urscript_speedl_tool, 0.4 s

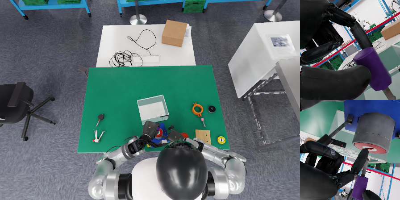R 99 1151 211, -45 85 27, -72 -53 46, 75, tips 36 109 137, 47 163 149, 30 99 79, 7 105 80, -18 110 73. L 35 1062 265, 7 94 34, -25 35 -90, 21, tips 75 -130 90, 90 -128 135, 48 -91 76, 27 -99 79, 11 -103 74. Camera 1287, -2 91 42, 100 2 0

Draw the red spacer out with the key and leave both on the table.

speedl(in_tool([0.002, 0.000, 0.002, 0.00, 0.00, 0.00]), a=5) # right
rq_move(55) # right
set_thumb([0.000, 0.000, 0.000]) # right
set_index([0.000, 0.000, 0.000]) # right
set_middle([0.000, 0.000, 0.000]) # right
set_ring([0.000, 0.000, 0.000]) # right
set_little([0.000, 0.000, 0.000]) # right
speedl(in_tool([0.003, 0.002, 0.000, 0.00, 0.02, 0.00]), a=5) # left
rq_move(255) # left
set_thumb([0.000, 0.000, 0.000]) # left
set_index([0.000, 0.000, 0.000]) # left
set_middle([0.000, 0.000, 0.000]) # left
set_ring([0.000, 0.000, 0.000]) # left
set_little([0.000, 0.000, 0.000]) # left
